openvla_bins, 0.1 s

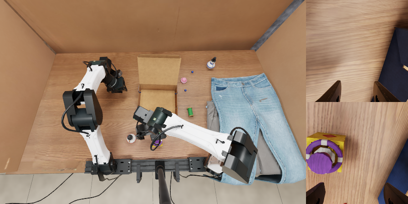R 13 141 693, -3 34 94, -24 -92 32, 56. L -175 -67 835, 39 35 85, 92 -24 -32, 34. Camera 826, -1 -36 -93

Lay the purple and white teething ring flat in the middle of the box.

128 134 126 128 128 125 156 128 127 127 129 128 128 94
